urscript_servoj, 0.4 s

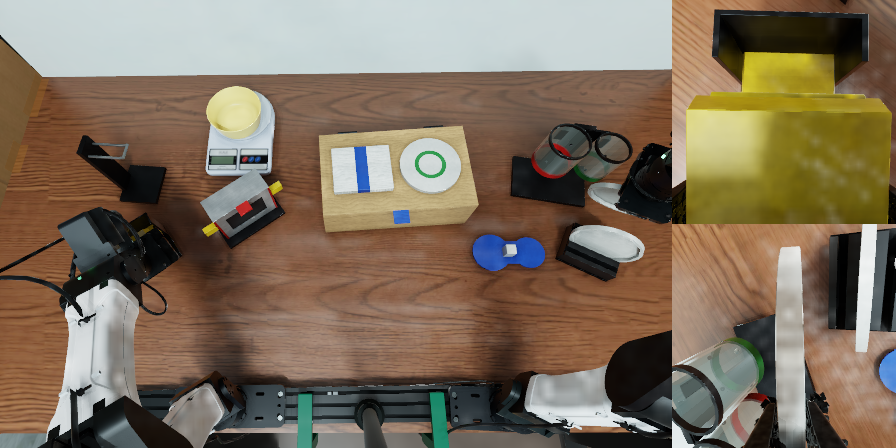R joints -22 96 89 -63 12 93, 334 -435 209, 22 -33 -92, -83 43 -35, 8. L joints 30 74 42 -29 -3 -5, 257 414 100, 39 31 -87, 60 -80 -1, 72. Camera 64 34 799, 35 3 -94, 1 -100 -3
servoj([-0.3907, 1.6702, 1.5572, -1.1003, 0.2082, 1.6259]) # right
rq_move(232) # right
servoj([0.5244, 1.2954, 0.7372, -0.4977, -0.0583, -0.0814]) # left
rq_move(50) # left

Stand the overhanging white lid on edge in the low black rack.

servoj([-0.4586, 1.9230, 1.8331, -1.3167, 0.1685, 1.5482]) # right
rq_move(255) # right
servoj([0.5293, 1.3093, 0.7699, -0.4912, -0.0378, -0.0649]) # left
rq_move(61) # left
